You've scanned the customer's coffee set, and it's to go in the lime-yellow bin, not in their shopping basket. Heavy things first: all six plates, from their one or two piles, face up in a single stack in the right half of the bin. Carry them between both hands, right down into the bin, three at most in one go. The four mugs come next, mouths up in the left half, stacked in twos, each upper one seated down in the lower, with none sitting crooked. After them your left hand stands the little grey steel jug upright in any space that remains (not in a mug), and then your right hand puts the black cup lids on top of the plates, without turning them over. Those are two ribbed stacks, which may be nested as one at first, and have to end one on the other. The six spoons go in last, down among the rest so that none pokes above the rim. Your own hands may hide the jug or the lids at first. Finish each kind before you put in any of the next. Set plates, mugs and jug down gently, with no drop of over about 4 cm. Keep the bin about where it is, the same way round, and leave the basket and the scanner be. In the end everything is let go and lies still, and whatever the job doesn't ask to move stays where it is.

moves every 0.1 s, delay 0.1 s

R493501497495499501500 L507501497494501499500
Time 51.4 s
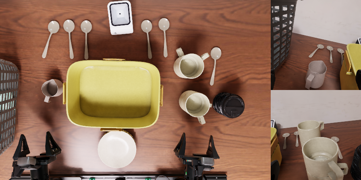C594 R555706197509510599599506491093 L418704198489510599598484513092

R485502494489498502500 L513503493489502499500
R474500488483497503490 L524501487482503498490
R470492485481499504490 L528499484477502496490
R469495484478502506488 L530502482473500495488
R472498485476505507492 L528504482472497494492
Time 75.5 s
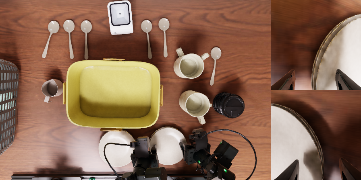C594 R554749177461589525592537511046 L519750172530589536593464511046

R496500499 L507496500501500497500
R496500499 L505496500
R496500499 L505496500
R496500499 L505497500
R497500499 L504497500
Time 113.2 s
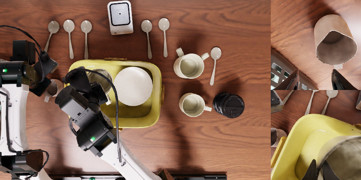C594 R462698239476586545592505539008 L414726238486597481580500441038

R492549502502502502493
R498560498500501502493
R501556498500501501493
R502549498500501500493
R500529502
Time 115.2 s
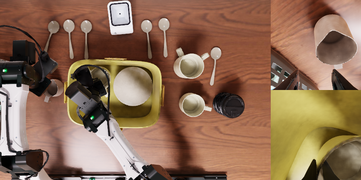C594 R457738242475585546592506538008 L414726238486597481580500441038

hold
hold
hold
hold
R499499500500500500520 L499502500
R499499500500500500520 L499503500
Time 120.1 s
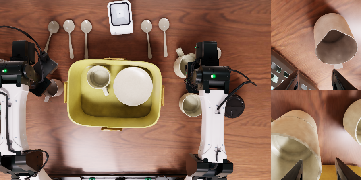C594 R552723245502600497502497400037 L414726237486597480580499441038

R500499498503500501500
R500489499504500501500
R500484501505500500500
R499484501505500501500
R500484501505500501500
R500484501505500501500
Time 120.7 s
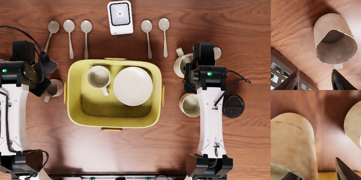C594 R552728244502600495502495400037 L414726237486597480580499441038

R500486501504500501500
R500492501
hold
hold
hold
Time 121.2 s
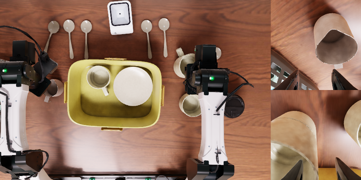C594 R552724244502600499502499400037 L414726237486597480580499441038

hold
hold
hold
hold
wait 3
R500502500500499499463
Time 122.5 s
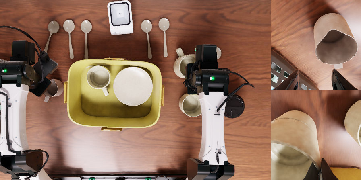C594 R552724244501600500502500400006 L414726237486597480580499441038

R500487506502500499495
R500473512504500499495
R500454514506500499495
R500445512508499499495
R493440506512497499495
R486437503517494499495
R471449493513487499495
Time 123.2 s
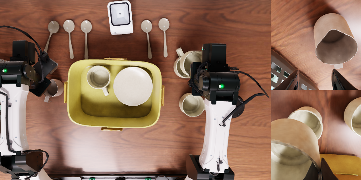C594 R552706246501600507502507400006 L414726237486597480580499441038

R456452483511480498495
R437458477509472497495
R428468473506466497495
R423479475504463496495
R424485474503462496495
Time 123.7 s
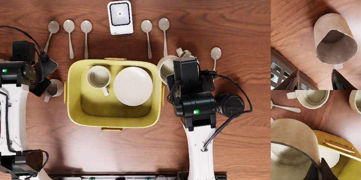C594 R530694239499599516533516407006 L414726237486597480580499441038

R424489477504462496495
R423490481506462497495
R423492481507463497495
R423496482507463497495
R423508482505463496495
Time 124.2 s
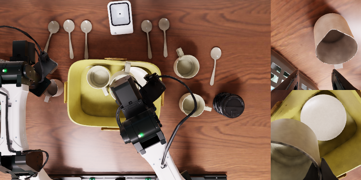C594 R497691229493598519575518436006 L414726237486597480580499441038

R423516482505463496495
R434525484503468496495
R444529488502472496495
R463540495498481494495
R476549499495487492495
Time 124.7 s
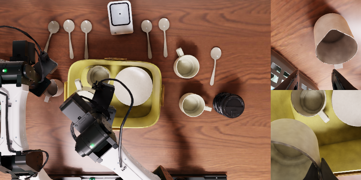C594 R469701221490598516596514474006 L414726237486597480580499441038

R486562502492493490495
R491570503490496489495
R497563500492497491495
R501551497495498494495
R502533495497499497495
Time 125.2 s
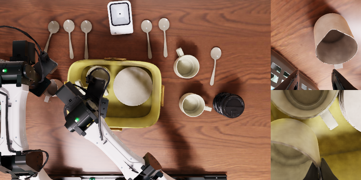C594 R467727221503600504598497481006 L414726237486597480580499441038

R502519494
R500509497
R501506497500500501495
R500499498
R499498498
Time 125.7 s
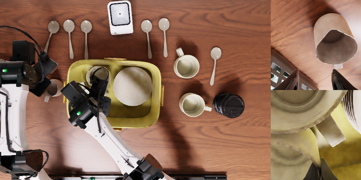C594 R468738220507600501598494481006 L414726237486597480580499441038

R499498497
R498498497
R498498497
R499498498
R499498498
R499498498
R499498498
R499498499
R499498499
R499498499
R499499500
R499498499
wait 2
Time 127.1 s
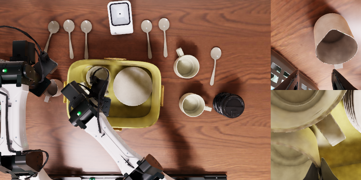C594 R468738219506600501598494481006 L414726237486597480580499441038

R499499500500500501522 L500492501501500500500
R499498501500500501522 L500483501503500500500
R499489502500500500515 L500492502502500500500
R497479504 L500503501500500500500
R494454508505500504500 L500504501
R494441509509501506500 L500503499
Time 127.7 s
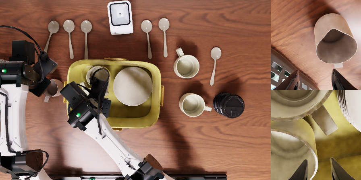C594 R468732219506600500598494481027 L414725237486597481580500441038

R506447510509503504500 L500503499
R515451515510505503500 L500503499
R538464519507506498500 L500503499
R559476523504507494500 L500503499
R577485529505508493500 L500503499
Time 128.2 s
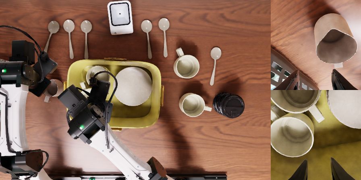C594 R473714220502600506598499478027 L414725237486597481580500441038

R584491531507506493500 L500503499
R583493531508504495506 L500502499
R583493528508502495506 L500502499
R583496527507502494505
R584499527506501494500
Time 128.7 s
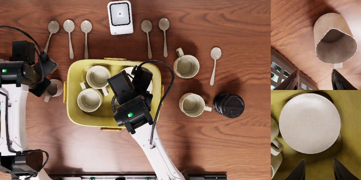C594 R502711230506599511595498467032 L414726237486597480580499441038

R582501526506501495500
R581503525505500496500
R580503524505500496505
R579504525506500496505
R574511523504500496500
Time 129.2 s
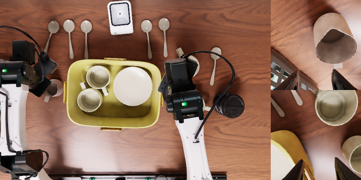C594 R535711241508598520592500461036 L414726237486597480580499441038

R568516520503500496500
R549524515503500497500
R532532510503500498500
R514544502
R506547500500500499500
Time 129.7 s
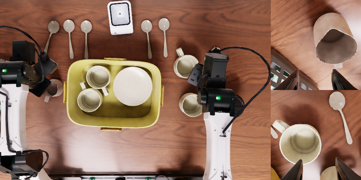C594 R560715250513594530590501457038 L414726237486597480580499441038

R504532498
R504517497
R504505501
R504502502
R504503502
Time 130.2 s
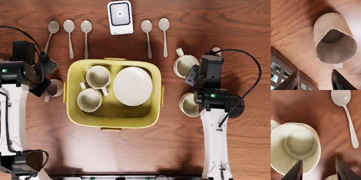C594 R561726249513594530591501458038 L414726237486597480580499441038

R504503502
R504503501
R503503500
R503503500
R503503500
R503503500
R502503500
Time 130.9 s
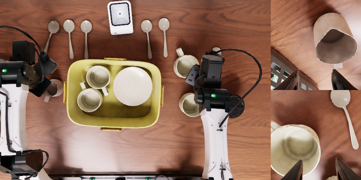C594 R561726250513594531590501457038 L414726237486597480580499441038

R501503500
R500503500
R500503500
R500503500
R500503500
R500503500
R499503500
R499503500
R499502500
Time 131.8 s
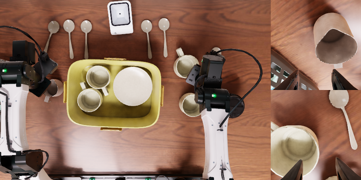C594 R562726250514594531590501457038 L414726237486597480580499441038

hold
hold
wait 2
R501516502499500500500
R502531504
R502541501
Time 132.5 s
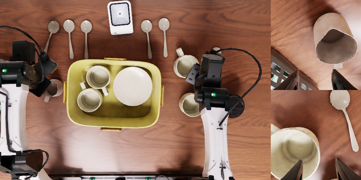C594 R562728252514594532590501457038 L414726237486597480580499441038

R502543496497500500500
R502525496
R501510497
hold
hold
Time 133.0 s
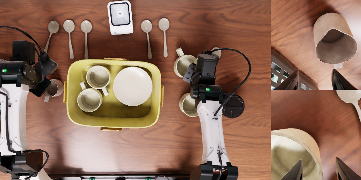C594 R562740251514594530590500457038 L414726237486597480580499441038

hold
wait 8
R501499499500500500462
R501499499500500500462
R501499500500500500486
R498499500500500501494
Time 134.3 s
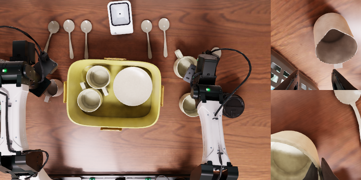C594 R563740251515594530590499457007 L414726237486597480580499441038

R498499500500500501494
R499499500500500501494
R499470505504499501494
R499441510507499501494
R499413511509499501494
R499388518514500500494
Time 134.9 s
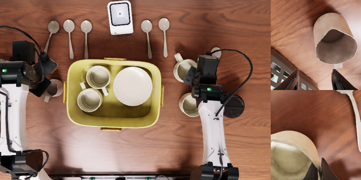C594 R563737248514596523590497457007 L414726237486597480580499441038

R492387517513498500494
R486400514510496500494
R474419510507493500494
R463433508506490500494
R444456508504484500494
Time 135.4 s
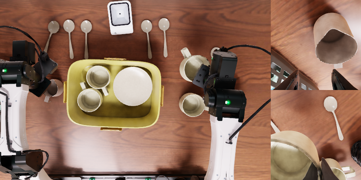C594 R560700249514595529591499459007 L414726237486597480580499441038

R433473507502481500494
R421486505501478500494
R414492504502476500494
R410494503504475500494
R409494502507474501494
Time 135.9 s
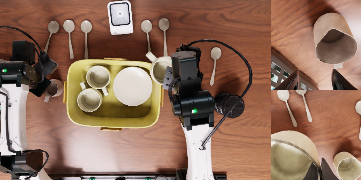C594 R532691250506594533599499485007 L414726237486597480580499441038

R410494501509475501494
R410493501511475502494
R411498500511475502494
R412502500511475502494
R425511499508478501494
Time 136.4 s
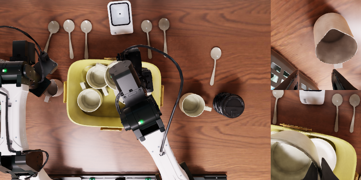C594 R499691250493590542599500516007 L414726237486597480580499441038

R436521498504481499494
R458536499498487497494
R473549500493492494494
R486555501491496494494
R492557500490497493494
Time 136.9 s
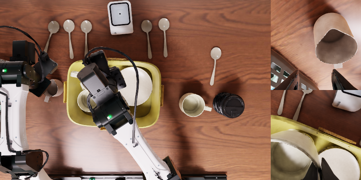C594 R477705250487591540593497537007 L414726237486597480580499441038

R493535498494498496494
R493518498497498499494
R493505498
R492501499
R492500498
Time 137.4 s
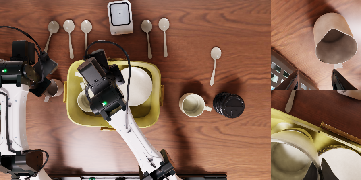C594 R477716250492594533592495538007 L414726237486597480580499441038

R492500499
R493500499
R493500499
R495500499
R496500500
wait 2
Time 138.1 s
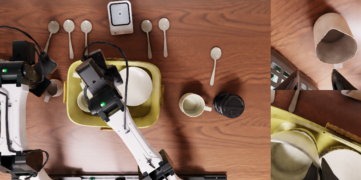C594 R476717249491594533592495540007 L414726237486597480580499441038

R500498501
R500496501
R500496501
R501497500
hold
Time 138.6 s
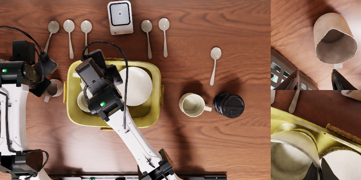C594 R475717250490594533592495540007 L414726237486597480580499441038

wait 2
R504509503498501499494
R506518506497501499494
R503523503496501498494
R499525499495500498494
R500518499497500498494
R500510500
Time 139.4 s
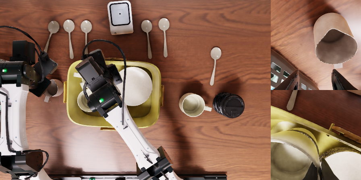C594 R475722249492595530592495540007 L414726237486597480580499441038

R502505501
R502505501
R502505501
R502505501
R502505501
R501505500
R501505500
R501504500
R500503500
hold
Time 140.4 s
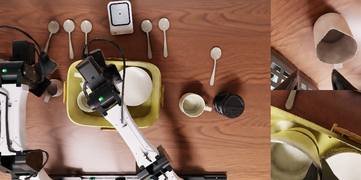C594 R475723249492595529592495540007 L414726237486597480580499441038

hold
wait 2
R500500500500500500521 L500491501502500500500
R500500500500500500521 L500483502503500500500
R500479500504500503515 L500492502502500500500
R500458501508500505500 L500501503501500500500
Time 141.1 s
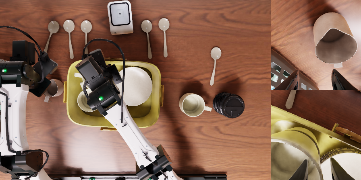C594 R475724250492595529591495540026 L414726237486597480580499441038

R510452495505501504500 L500503502
R519447490503503503500 L500502500
R542459480500507501500 L500502500
R561474474498511501500
R578483466497514501506
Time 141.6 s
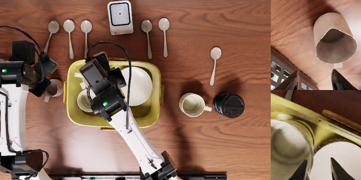C594 R481718245493596527592496538026 L414726237486597480580499441038

R583485465499517502506
R581486464500517502505
R578486463501517503500
R576488464501517503500
R576491465501516503500
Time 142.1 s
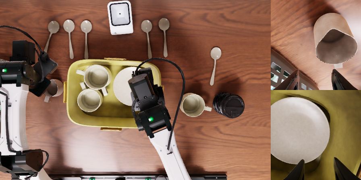C594 R515717231499597524598497518034 L414726237486597480580499441038

R573494467501516502505
R571497467501515502505
R556503474502513502500
R543508480502512501500
R521520488501508501500
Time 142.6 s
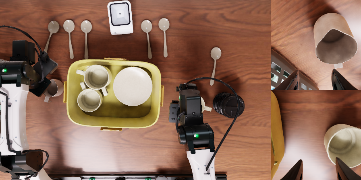C594 R544718220503597523600499493038 L414726237486597480580499441038

R509530493501506501500
R503521494501504501500
R502511492499503501500
R502503494499503501500
R502502495
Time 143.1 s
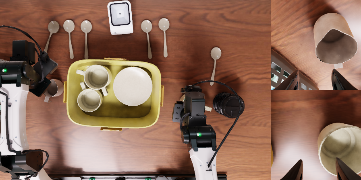C594 R547726219503597524599500489038 L414726237486597480580499441038

R503502495
R503502495
R502500496
R501499498
R501498499
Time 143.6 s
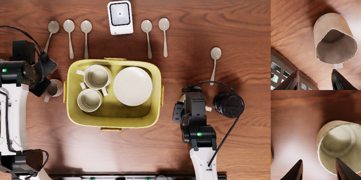C594 R548727218503597523599500487038 L414726237486597480580499441038

R500497500
R500496500
R500496501
R500497501
R500498500
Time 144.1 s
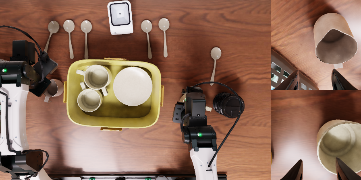C594 R548727218503597523599500486038 L414726237486597480580499441038

hold
hold
hold
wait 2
R500514502
R500527503
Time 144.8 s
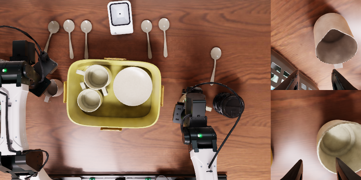C594 R548727218503597524599500486038 L414726237486597480580499441038

R500539500
R501546497496500499500
R500538495494500499500
R500524493494500499500
R500512497496500500500
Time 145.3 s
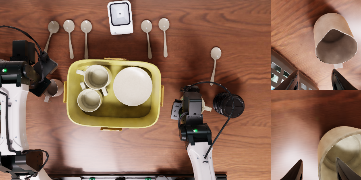C594 R548737220503596527599501486038 L414726237486597480580499441038

R499509498497500500500
R499509498497500500500
R500509498497500500500
R500509498497500500500
R500506499
R500503500
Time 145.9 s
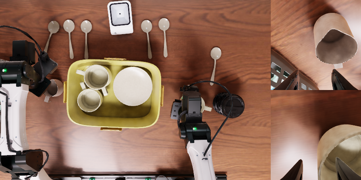C594 R548739219503597524599500486038 L414726237486597480580499441038

hold
hold
hold
R500499501500500500462
R500499501500500500462
